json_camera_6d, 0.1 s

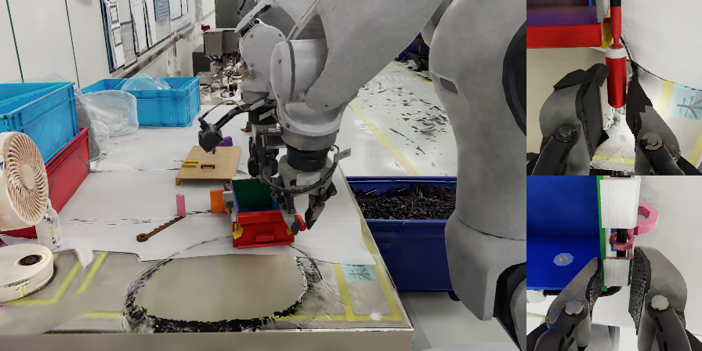R 2 4 885, 1 93 37, -16 -37 92, 20. L 59 72 710, -3 82 57, 99 -6 14, 11. Camera 400, 0 -93 -38
{"right": {"position": [0.002, 0.004, 0.885], "rotation": [-0.987, 0.066, -0.146, -0.160, -0.366, 0.917], "gripper": 0.020}, "left": {"position": [0.059, 0.072, 0.710], "rotation": [-0.148, -0.570, 0.808, 0.989, -0.062, 0.137], "gripper": 0.011}}

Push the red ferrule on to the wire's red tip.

{"right": {"position": [0.002, 0.004, 0.885], "rotation": [-0.987, 0.066, -0.146, -0.160, -0.366, 0.917], "gripper": 0.000}, "left": {"position": [0.059, 0.070, 0.715], "rotation": [-0.147, -0.569, 0.809, 0.989, -0.061, 0.137], "gripper": 0.000}}
